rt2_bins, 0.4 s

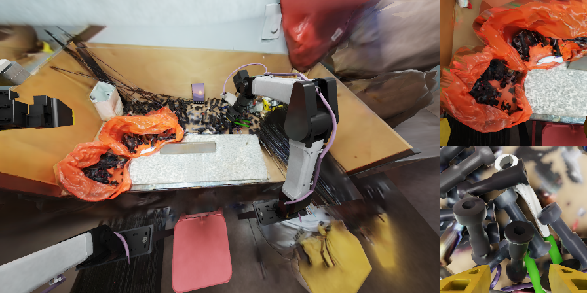R 485 -204 70, 33 12 -94, 64 -76 12, 42. L 274 342 308, 46 0 -89, 1 -100 0, 94. Camera 8 -6 550, 51 -16 -85, -18 -98 8

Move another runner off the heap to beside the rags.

0 132 130 118 128 128 128 139 128 128 128 128 128 128 0
